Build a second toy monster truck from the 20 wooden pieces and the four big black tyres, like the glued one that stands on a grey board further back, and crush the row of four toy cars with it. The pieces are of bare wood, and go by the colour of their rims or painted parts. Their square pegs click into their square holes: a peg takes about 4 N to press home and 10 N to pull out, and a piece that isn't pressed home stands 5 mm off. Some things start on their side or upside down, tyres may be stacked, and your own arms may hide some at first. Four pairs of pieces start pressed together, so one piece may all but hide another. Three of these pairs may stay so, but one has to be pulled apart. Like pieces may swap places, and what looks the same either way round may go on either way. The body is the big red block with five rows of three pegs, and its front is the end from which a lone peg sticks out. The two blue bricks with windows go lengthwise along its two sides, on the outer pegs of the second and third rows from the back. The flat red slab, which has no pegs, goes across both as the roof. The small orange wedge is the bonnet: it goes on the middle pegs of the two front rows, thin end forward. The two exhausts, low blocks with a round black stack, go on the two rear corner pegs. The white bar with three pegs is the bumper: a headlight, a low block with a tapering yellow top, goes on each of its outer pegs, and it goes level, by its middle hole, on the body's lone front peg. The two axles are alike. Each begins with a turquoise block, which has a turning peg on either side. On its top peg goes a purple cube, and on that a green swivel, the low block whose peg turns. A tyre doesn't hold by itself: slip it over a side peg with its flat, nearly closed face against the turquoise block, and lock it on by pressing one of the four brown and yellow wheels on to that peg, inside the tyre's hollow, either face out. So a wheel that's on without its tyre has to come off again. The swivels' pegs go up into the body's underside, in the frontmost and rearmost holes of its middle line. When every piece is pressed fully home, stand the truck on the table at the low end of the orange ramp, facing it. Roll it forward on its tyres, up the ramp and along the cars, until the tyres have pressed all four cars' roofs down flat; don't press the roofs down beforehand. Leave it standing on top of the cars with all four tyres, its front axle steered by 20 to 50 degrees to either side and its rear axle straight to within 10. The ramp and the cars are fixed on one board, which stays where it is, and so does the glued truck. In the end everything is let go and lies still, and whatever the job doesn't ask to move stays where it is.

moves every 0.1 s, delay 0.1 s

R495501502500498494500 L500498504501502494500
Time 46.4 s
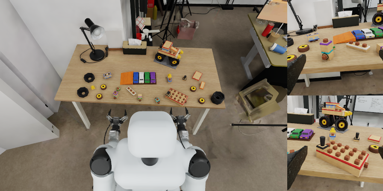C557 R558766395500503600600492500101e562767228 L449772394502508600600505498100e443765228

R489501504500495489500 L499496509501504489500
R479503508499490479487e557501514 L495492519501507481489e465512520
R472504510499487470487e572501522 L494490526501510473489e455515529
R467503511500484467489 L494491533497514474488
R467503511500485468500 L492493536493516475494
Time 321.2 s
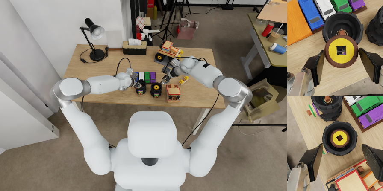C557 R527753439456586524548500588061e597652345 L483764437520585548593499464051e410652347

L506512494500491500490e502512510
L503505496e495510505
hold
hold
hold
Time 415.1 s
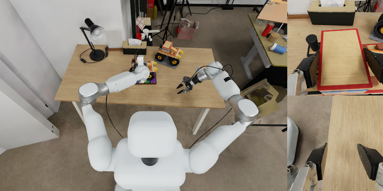C557 R557762424436577498497500600048e624693339 L488747484492557582600500510063e420695369

L507506498
L507506498
L508506498
L509506497
L509506497
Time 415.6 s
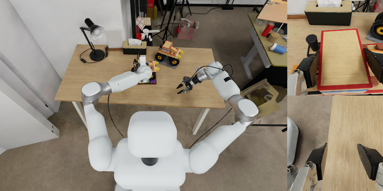C557 R557762424436577498497500600048e624693339 L492747484492557582600500510063e423695370

L507506498
L503506498e501507501
L501506498e499507500
L500506497
L500506497
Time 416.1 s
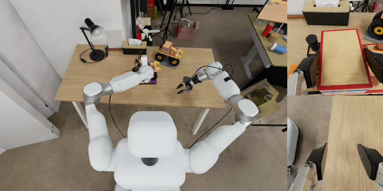C557 R557762424436577498497500600048e625694339 L494747484492557582600500510063e425696371

L500500500500500500490
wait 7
R491502504502505502493
R481503508504510505493
R463507511506518510487
R450510517508525513490
R448512511508523512486
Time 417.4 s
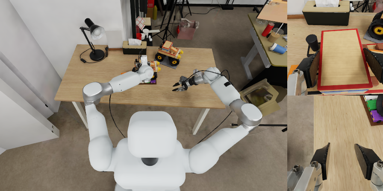C557 R548763432431569520521492598037e628697334 L494747484492557582600500510063e425696371

R450510508507520511490
R448509511508522513489
R444511513509525514493e496536503
R446513509507523513487e489539512
R448511506506519512489
